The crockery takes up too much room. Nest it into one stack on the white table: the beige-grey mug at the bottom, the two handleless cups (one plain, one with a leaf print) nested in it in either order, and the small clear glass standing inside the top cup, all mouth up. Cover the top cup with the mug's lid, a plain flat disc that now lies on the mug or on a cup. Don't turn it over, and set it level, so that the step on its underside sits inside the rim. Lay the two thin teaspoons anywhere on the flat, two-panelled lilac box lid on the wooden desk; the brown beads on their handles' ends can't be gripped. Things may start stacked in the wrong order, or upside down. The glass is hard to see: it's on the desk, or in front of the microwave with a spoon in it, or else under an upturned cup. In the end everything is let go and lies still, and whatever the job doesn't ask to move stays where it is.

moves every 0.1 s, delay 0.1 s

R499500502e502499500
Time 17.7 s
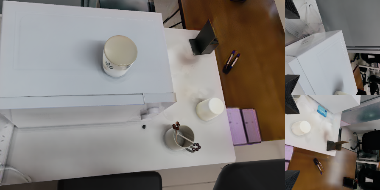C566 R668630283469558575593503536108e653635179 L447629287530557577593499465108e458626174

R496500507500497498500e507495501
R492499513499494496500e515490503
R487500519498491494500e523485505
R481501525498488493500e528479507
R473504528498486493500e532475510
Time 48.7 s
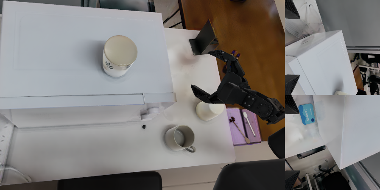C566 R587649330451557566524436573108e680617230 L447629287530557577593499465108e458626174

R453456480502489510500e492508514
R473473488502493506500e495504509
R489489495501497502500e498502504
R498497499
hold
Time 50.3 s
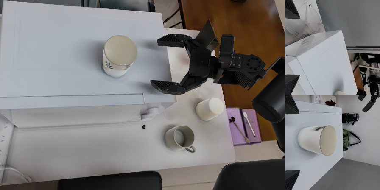C566 R540632319409539515514493599108e657633253 L447629287530557577593499465108e458626174

R488491498496497504500e490501508
R497498500
hold
hold
hold
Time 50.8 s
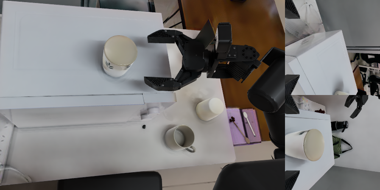C566 R535628318406534509509500600108e651634258 L447629287530557577593499465108e458626174

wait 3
R495502501
R489505502
R487505502
R487504501
R486504502
R486505501
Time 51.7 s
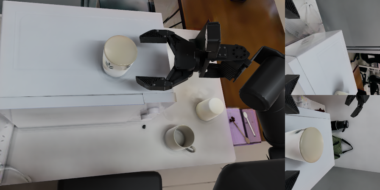C566 R530631319406534508509500600108e648635259 L447629287530557577593499465108e458626174

R486505501
R488504501
R489503501
R490503501
R491502501
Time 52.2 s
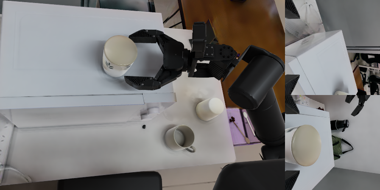C566 R524633319406534508509500600108e643636261 L447629287530557577593499465108e458626174

R493502501
R496501501500500500460
R499500501500500500460
R500500501500500500464
R500500501500500500480
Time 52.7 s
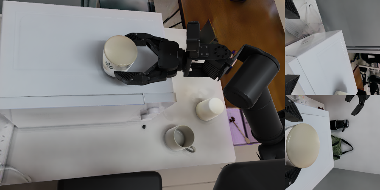C566 R521633319406534508509500600083e641636262 L447629287530557577593499465108e458626174

R500500500500500500489
R500500500500500500489
R500500500500500500488
R500485500
R500470500
R500472502
R500485503
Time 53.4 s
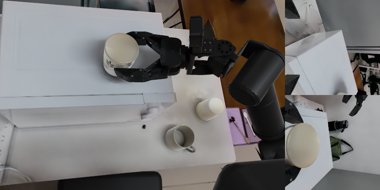C566 R521628319407535508509501600079e640635264 L447629287530557577593499465108e458626174

R500497501
R500497500
R500497500
R500497500
R500497501
R500498500
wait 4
R504499501500500501490e502502497
R516496502499500505490e509506487
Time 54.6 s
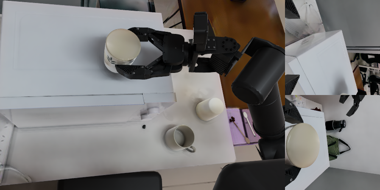C566 R521626319406534508509500600079e641635264 L447629287530557577593499465108e458626174

R534496503499500508490e519512475
R552499503499500509490e527514462
R566502498501500508490e532513453
R576507491503499506490e535509446
R579512482505498502490e535503443
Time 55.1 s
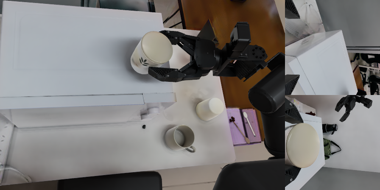C566 R544623318402520505505499600079e651639249 L447629287530557577593499465108e458626174

R576517474505497497490e534496445
R568518467506495494490e531490450
R557517467506494492490e525487458
R542515472504495492490e519488469
R525510482502497494490e511491481
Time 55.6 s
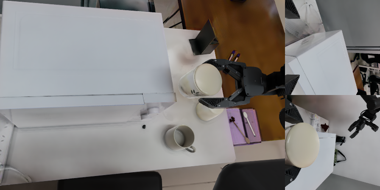C566 R577629304403526498495488599079e666637226 L447629287530557577593499465108e458626174

R510506492500499497490e505496492
R503503497
R501502499
hold
hold
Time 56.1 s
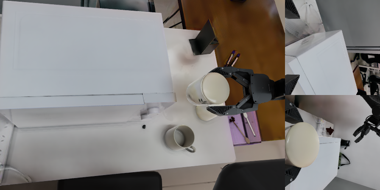C566 R581630301404529497493487599079e668635220 L447629287530557577593499465108e458626174

hold
R506526494493500499490e497504491
R520582473480500496490e490510468
R529624444469499494490e485513448
R522608437471499495490e486508452
R509551464484500499490e493503476
R501511490496500501490
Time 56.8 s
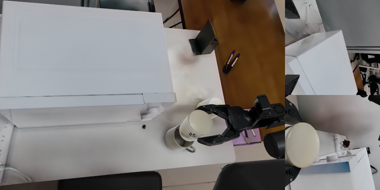C566 R591669283407534485492521597079e664639206 L447629287530557577593499465108e458626174

hold
hold
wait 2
R499506499
R500512499
R500515499
